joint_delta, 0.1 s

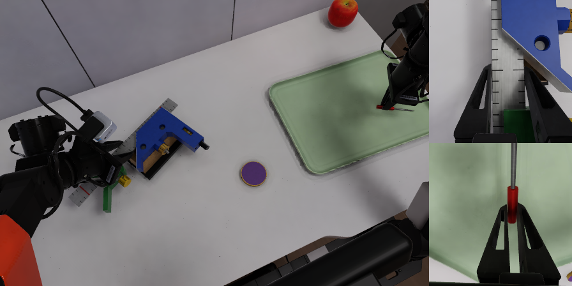R joints -22 115 -91 71 3 102, 281 -435 60, -10 6 -99, -82 57 11, 9. L joints -11 112 -74 16 -35 42, 408 162 81, 34 -64 -69, -88 -47 0, 30. Camera 91 90 687, 38 -17 -91, -40 -92 0

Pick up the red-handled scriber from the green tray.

R497515522480503487491 L500500500500500500470
